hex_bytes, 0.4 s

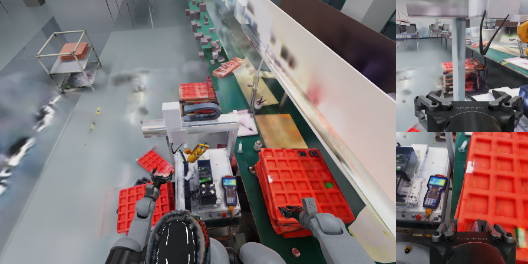R 409 968 313, -8 85 52, 99 1 14, 39. L -244 1091 610, 19 26 95, 98 0 -20, 102. Camera 1282, -2 76 64, 100 2 0

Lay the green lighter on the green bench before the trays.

A7755E9BDABC9CE47B9F7800800800800800800000
